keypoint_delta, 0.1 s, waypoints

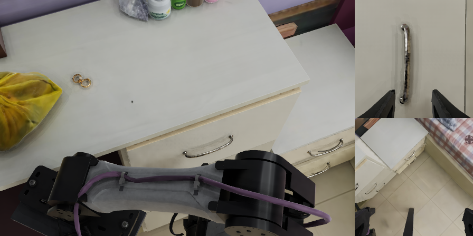R 415 401 255, 19 88 44, 91 1 -41, 90. L 69 841 310, 12 33 94, 16 92 -35, 36. Camera 716, 1 88 47, 100 -1 0

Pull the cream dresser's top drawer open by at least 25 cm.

L495507504495487508501493500
